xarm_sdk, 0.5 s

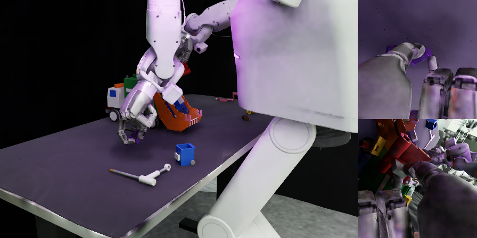R 477 -125 204, -52 54 -67, -85 -30 42, 7, tips -35 -87 194, -32 -100 192, -18 -75 99, 1 -78 91, 19 -87 80. L 360 264 42, -4 -14 -99, 10 98 -15, 12, tips -39 85 193, -39 105 193, -17 75 101, 3 76 93, 21 82 84. Camera -227 922 338, 54 -80 -26, -83 -56 0
right.set_servo_cartesian([477.2, -125.2, 203.9, 147.6, 38.0, -91.8])
right.set_gripper_position(63)
right.move_thumb(-34.6, -87.2, 193.7)
right.move_index(-32.0, -100.0, 192.3)
right.move_middle(-17.5, -74.8, 99.2)
right.move_ring(1.1, -78.5, 90.6)
right.move_little(19.3, -86.8, 80.1)
left.set_servo_cartesian([360.4, 263.9, 42.4, -171.6, -1.1, 173.9])
left.set_gripper_position(108)
left.move_thumb(-39.3, 85.3, 193.0)
left.move_index(-38.8, 104.9, 193.3)
left.move_middle(-16.6, 74.7, 100.7)
left.move_ring(2.8, 75.5, 92.7)
left.move_little(20.6, 82.5, 84.1)

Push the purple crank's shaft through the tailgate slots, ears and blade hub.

right.set_servo_cartesian([458.3, -111.4, 200.6, 155.4, 35.5, -79.6])
right.set_gripper_position(0)
right.move_thumb(-34.6, -87.1, 193.6)
right.move_index(-31.9, -99.7, 192.2)
left.set_servo_cartesian([365.6, 253.8, 42.8, -171.0, -1.5, 164.4])
left.set_gripper_position(0)
